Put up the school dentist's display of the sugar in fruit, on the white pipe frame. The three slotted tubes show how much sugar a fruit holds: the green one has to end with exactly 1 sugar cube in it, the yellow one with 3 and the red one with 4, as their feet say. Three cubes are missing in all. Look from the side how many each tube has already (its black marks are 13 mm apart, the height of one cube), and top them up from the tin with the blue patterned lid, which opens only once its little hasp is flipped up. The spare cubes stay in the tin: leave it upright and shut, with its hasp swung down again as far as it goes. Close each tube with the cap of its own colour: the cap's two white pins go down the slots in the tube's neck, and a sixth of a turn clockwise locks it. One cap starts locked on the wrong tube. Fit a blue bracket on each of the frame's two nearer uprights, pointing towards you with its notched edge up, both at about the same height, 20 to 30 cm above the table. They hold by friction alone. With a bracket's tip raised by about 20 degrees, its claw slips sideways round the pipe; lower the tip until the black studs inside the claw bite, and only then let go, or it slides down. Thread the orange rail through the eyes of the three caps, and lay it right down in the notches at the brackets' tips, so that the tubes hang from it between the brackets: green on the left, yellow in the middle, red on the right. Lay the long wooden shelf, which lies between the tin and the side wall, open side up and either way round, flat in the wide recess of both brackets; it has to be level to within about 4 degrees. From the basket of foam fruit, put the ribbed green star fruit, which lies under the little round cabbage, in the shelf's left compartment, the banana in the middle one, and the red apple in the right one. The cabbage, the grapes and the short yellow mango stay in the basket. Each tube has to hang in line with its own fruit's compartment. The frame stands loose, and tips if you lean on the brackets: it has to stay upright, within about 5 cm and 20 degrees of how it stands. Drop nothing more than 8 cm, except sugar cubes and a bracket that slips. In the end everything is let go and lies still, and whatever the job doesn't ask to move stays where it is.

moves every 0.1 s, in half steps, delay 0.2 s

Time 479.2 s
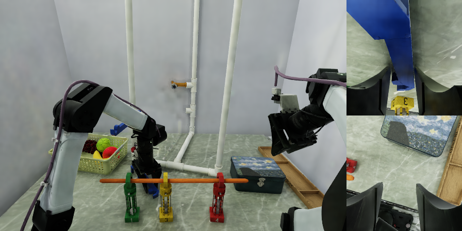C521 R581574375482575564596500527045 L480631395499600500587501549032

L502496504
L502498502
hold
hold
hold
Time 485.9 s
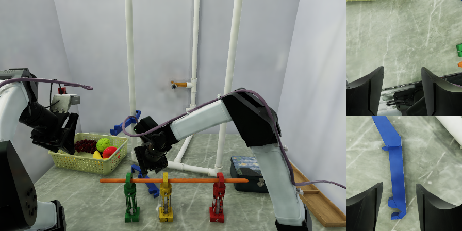C521 R477616404466575557586501551045 L420576377515576563597500476052

L502500510506506500500
L502500510506506500500
L502500510506506500500
L502498510506504500500
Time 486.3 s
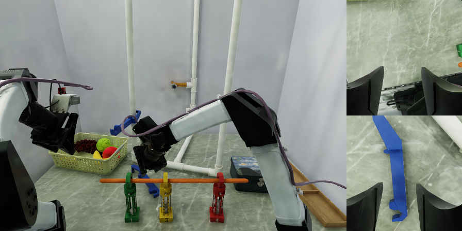C521 R477616405466574558586500551045 L420576377515576563597500476052

L500496510506504500500
L498494510506502502500
L498494508506502502500
L498496506
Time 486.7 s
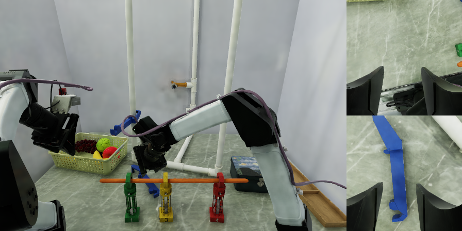C521 R477616405466574558586501551045 L420576377517576563597500474052

L498498504
hold
hold
hold
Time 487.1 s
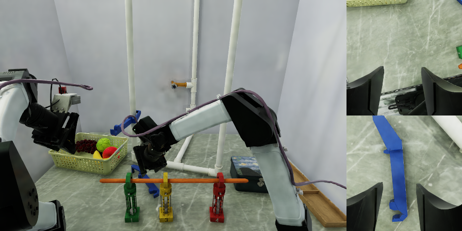C521 R477616405466574558586501551045 L420576378517574565596501473052

hold
R496508500500496500500
R492514504500492500500
R486530509500486500500
R485542511500480500500
R489538511500480498500
